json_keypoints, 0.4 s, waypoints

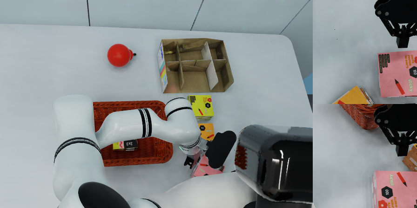R 117 -151 71, 37 37 -85, 81 -58 10, 0. L 179 -65 78, -7 -35 -93, -81 57 -15, 0. Camera 3 205 928, 39 -17 -91, -9 -98 15
{"right": {"points": [72.3, -196.2, 173.2, 108.6, -145.5, 70.2, 124.8, -157.2, 72.1]}, "left": {"points": [187.4, -23.3, 190.4, 170.8, -59.7, 76.9, 187.0, -71.1, 79.9]}}

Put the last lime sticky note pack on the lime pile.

{"right": {"points": [151.5, -136.8, 219.6, 174.9, -86.4, 112.8, 193.1, -94.4, 114.8]}, "left": {"points": [228.2, 54.8, 228.5, 218.3, 17.3, 114.4, 236.4, 9.3, 117.3]}}
